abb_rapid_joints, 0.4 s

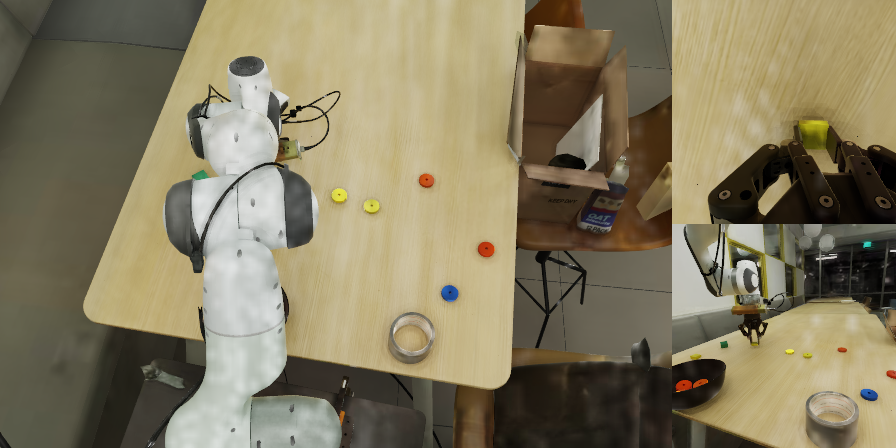R joints 17 39 1 -94 -2 134 -6, 661 209 23, 1 0 -100, -41 91 0, 30. Camera -206 -173 1297, 51 12 -85, 23 -97 0
MoveAbsJ [16.6,39.0,1.1,-93.6,-2.2,134.2,-5.8], vmax, fine, tool0;
g_MoveTo 30.2;

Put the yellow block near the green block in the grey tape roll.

MoveAbsJ [14.1,20.4,-0.8,-110.1,-0.4,131.8,-1.5], vmax, fine, tool0;
g_MoveTo 0.4;
